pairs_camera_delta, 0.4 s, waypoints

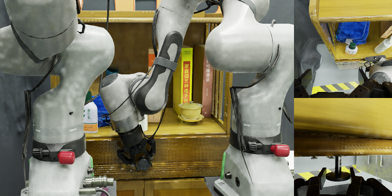R -11 238 1297, 31 84 44, 94 -35 1, 47. L -275 -221 1122, -4 75 66, 100 1 5, 88. Camera 416, 0 -98 -22

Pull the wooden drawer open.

R: position x=+2 y=+3 z=-14 rotation rx=+0.1 ry=+0.0 rz=+0.2 grip=-43
